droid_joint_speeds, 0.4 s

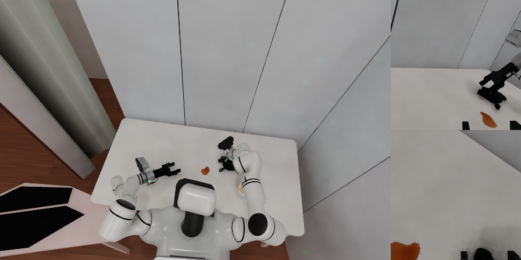R joints 86 107 -75 41 -96 -31 87, 497 -154 39, 37 24 -90, 66 -75 7, 63. L joints -33 -118 164 -22 -25 90 -68, 383 129 94, 51 -81 -30, -71 -59 39, 64. Camera -158 -22 1326, 55 4 -84, 7 -100 0

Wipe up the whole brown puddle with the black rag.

[-0.05, 0.03, -0.02, -0.09, -0.01, 0.00, 0.06, 0.56, 0.00, 0.00, 0.00, 0.00, 0.00, 0.00, 0.00, 0.00]
